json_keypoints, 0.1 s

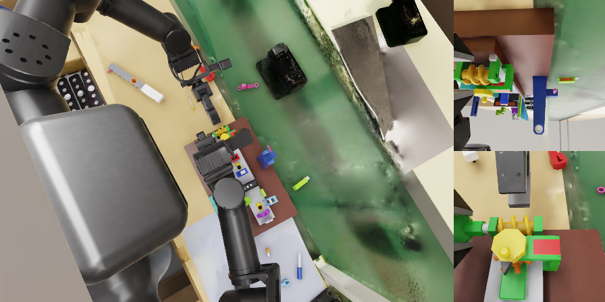R 215 137 98, 1 49 -87, -2 -87 -49, 30. L 282 180 110, -2 -94 -34, 0 -34 94, 32. Camera 192 -67 973, 8 16 -98, 88 -48 0
{"right": {"points": [213.9, 77.7, 202.1, 215.6, 158.3, 109.8, 214.5, 115.0, 85.4]}, "left": {"points": [284.1, 292.6, 150.6, 281.9, 170.9, 134.2, 281.9, 188.7, 85.1]}}

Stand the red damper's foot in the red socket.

{"right": {"points": [216.9, 77.8, 202.4, 218.5, 153.0, 107.1, 217.6, 120.5, 88.7]}, "left": {"points": [284.1, 292.5, 150.7, 281.9, 171.1, 133.6, 281.9, 188.6, 85.6]}}
